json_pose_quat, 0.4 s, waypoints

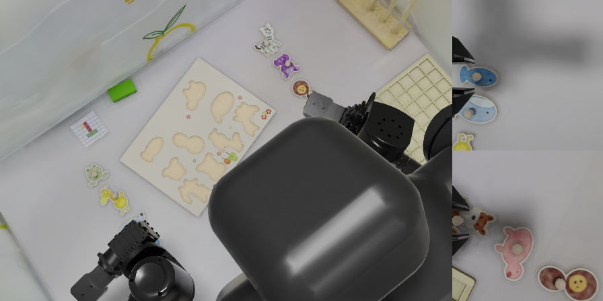R 124 -276 22, 1 0 -100, 47 -88 0, 26. L 202 215 56, 0 1 -100, 99 15 0, 27. Camera 115 66 1236, 13 -9 -99, -59 -81 0
{"right": {"position": [0.124, -0.276, 0.022], "rotation": [0.002, 0.970, 0.242, 0.002], "gripper": 0.026}, "left": {"position": [0.202, 0.215, 0.056], "rotation": [0.002, -0.653, -0.758, -0.002], "gripper": 0.027}}

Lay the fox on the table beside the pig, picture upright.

{"right": {"position": [0.115, -0.283, 0.067], "rotation": [-0.001, 0.971, 0.239, 0.003], "gripper": 0.067}, "left": {"position": [0.201, 0.205, 0.069], "rotation": [-0.032, -0.611, -0.790, 0.024], "gripper": 0.068}}
